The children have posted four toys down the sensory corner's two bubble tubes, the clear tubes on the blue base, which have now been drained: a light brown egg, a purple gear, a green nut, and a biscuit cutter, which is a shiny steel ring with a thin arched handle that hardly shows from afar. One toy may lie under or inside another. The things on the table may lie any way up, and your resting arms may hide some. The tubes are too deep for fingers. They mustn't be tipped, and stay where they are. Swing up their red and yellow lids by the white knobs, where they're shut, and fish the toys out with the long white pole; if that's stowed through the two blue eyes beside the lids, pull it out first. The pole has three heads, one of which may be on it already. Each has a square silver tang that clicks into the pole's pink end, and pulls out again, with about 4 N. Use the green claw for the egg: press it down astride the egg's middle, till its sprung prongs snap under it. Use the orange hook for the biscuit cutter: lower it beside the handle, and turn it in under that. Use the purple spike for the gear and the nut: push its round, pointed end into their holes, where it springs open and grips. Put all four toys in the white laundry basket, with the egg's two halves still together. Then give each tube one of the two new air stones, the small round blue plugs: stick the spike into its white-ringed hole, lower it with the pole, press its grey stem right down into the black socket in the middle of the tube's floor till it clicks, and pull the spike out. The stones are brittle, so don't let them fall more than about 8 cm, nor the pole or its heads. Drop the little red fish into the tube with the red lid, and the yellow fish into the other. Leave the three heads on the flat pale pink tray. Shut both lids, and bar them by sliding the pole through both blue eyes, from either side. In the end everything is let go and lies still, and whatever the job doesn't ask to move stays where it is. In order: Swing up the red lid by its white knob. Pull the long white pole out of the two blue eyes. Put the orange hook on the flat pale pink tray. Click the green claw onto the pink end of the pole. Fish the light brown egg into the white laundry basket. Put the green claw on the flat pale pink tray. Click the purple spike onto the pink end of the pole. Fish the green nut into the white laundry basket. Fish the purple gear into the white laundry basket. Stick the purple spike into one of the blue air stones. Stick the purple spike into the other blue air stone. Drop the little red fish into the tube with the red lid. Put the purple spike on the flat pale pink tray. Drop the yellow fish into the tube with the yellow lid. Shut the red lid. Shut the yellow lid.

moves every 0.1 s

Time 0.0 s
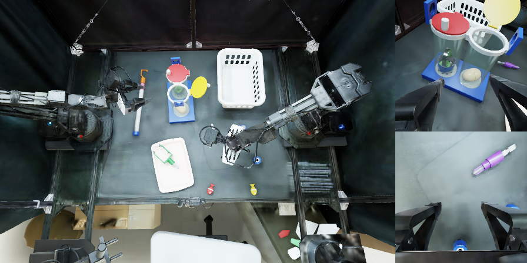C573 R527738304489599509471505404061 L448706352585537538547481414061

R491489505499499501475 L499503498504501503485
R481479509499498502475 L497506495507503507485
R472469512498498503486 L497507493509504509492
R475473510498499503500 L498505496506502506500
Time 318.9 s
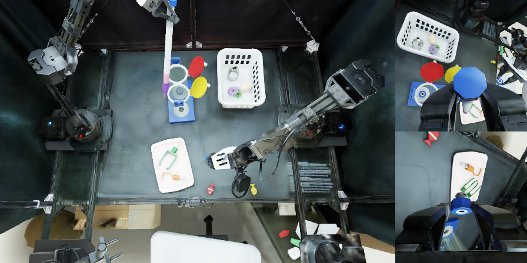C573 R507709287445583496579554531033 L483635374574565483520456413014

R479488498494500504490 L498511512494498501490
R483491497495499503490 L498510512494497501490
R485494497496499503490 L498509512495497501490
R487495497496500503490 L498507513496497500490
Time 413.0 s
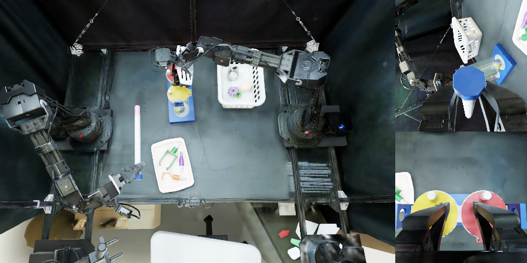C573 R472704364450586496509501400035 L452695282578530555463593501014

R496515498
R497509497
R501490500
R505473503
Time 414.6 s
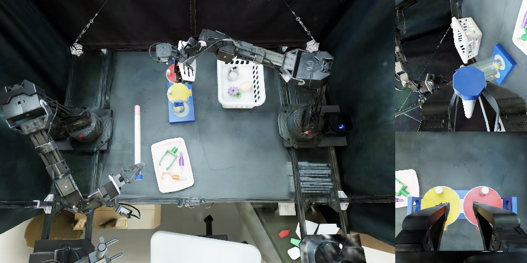C573 R475696363452588495510500401035 L452695282578530555463593501014

R499489503500501503500
R500490502
R499490502
R499490503
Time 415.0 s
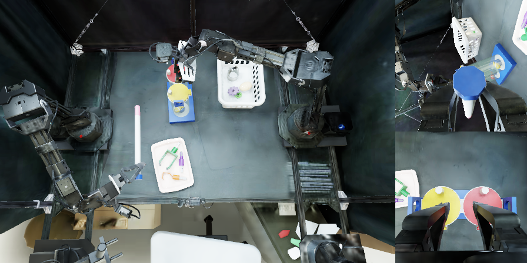C573 R475696363452588495510500401035 L452695282578530555463593501014

R499489503500501503500
R499489503500501503500
R498489503500501503500
R498489503501501503500
R499490503500501503500
R498489503500501503500
R507481502500501503500 L515501498
R516473502500501503500 L529501495
R523468502500501503500 L540502495
R519475502 L533501496
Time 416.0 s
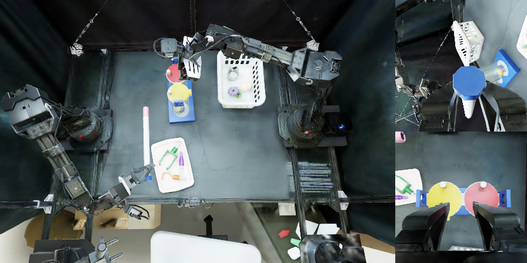C573 R480689363451587495510500400035 L461696281578530555463593501014

R525484502 L532504496
R534491501 L534506494
R541492503 L540507496
R528493503 L528504498
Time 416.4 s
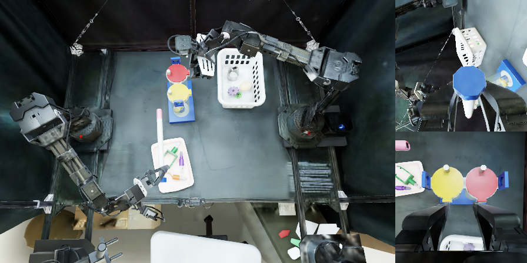C573 R490687363451587495510500401035 L472698280578530555463593501014

R528495503 L528503497500499500490
R533497501 L533504495
R540496502 L539506495
R528497503 L529503499
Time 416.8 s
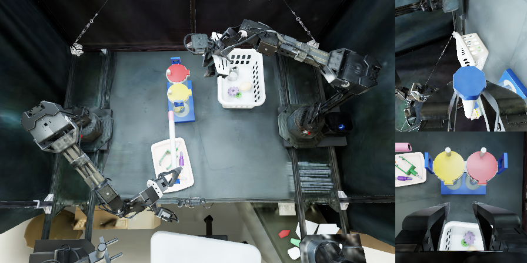C573 R503685364451587496510501400035 L484701279577531556462593501014

R526498502 L521501502
R527499501 L515499501
R528498501 L513499503
R525499502 L512499504
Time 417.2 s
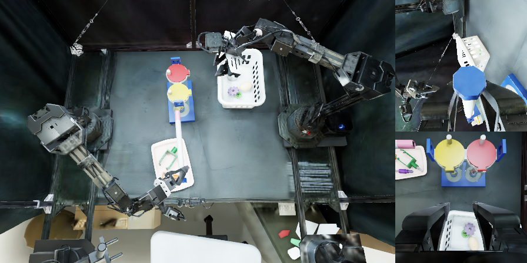C573 R512684364450586496510501400035 L489703280577531556462593501014

R520501501 L510498503
R513501501 L507497501
R506502501 L504497504
R501503502 L502497507
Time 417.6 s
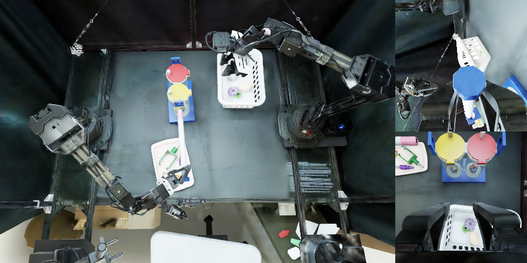C573 R517683364450586496509501400035 L491703281577531556462593501014

R500503502 L500497509
R500503502 L499497508
R499503502 L499495509
R500502502 L499494509
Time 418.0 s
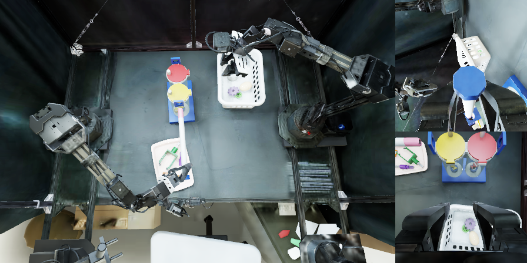C573 R517684364450586496510501400035 L491704283577531556462592502014

R499502501 L499494510
R499503502 L498494509
R499503502 L498494507
R499503502 L499493505
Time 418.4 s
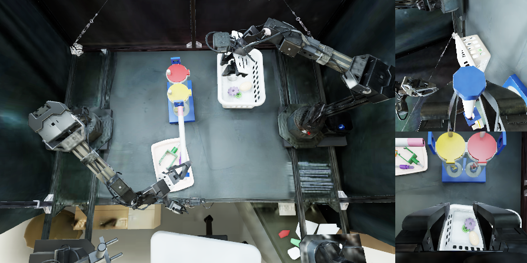C573 R517684364450586496510501400035 L490704285577531556462592502014

R499502502 L499494504
R499503502 L499494503
R499502502 L498494503
R499503502 L499494503
R499502501 L499494503
R500502502 L499494503
R499503501 L499493503
R499502501 L499494503
R499503502 L499494504
R499502502 L499492503
R499502502 L499493503
R499502502 L499492503
R499502502 L499494503
R499502502 L499493503
R499502502 L499494504
R499502502 L498494503
R499502502 L499493503
R499502502 L499493503
R499502502 L499493503
R499502502 L499493503
R499502502 L499494503
R499502501 L499493503
R499502501 L498494506
R499502502 L497495508
R499502502 L496496509
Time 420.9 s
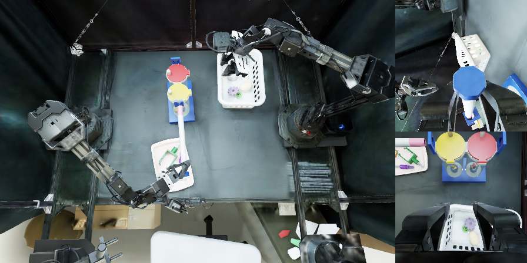C573 R517684364450586496509501400035 L490705286577531556462592502014

R499502502 L496497510
R498502501 L497496511
R499502502 L498495512
R499502502 L498494512
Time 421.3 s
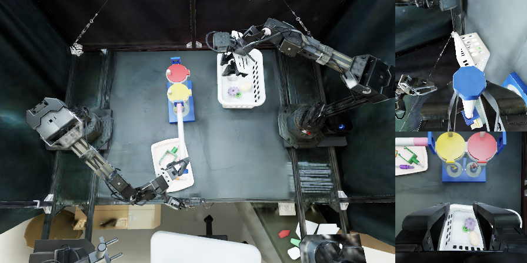C573 R517684364450586496509501400035 L489705289577531556462592502014

R499502502 L498495512
R499502502 L498495509
R498501502 L499494510
R499502501 L498495510
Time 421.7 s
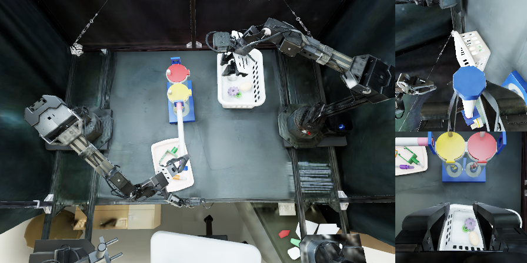C573 R517684364450586496509501400035 L489705291577531556462592502014

R499502502 L499495509
R499502502 L499495507
R499502502 L499494504
R499502502 L498495504
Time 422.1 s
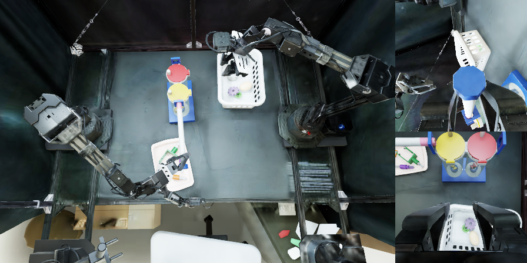C573 R517684364450586496509501400035 L489705292577531556462592502014

R499502502 L498495503
R499502501 L499494502
R499502501 L499495503
R499502502 L499495502
R499502502 L499495503
R499502502 L499495503
R499502501 L499494502
R499502502 L498495503
R499502501 L499495503
R499501501 L499495502
R499502502 L498495503
R499502501 L499495503
R499502502 L499494502
R499502501 L498495510
R499502502 L498495518
R499502502 L497495532
R499502501 L497496541
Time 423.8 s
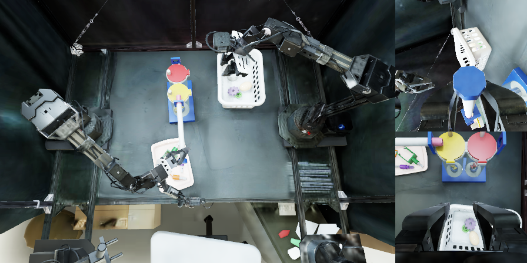C573 R517684364450586496509501400035 L488705299577531555462593502014

R499502501 L497496531
R499502501 L497497531
R499501501 L496498535
R499502501 L497498529
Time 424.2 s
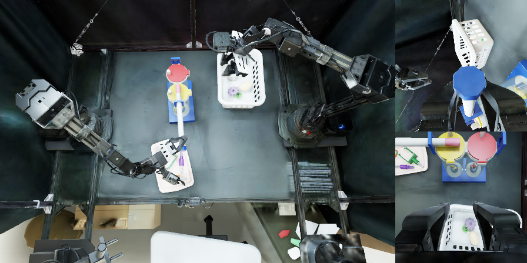C573 R517684364450586496509501400035 L487705310577531555462593501014

R499502501 L497498532
R498502502 L496499533
R499501501 L496499529
R499501501 L497499527
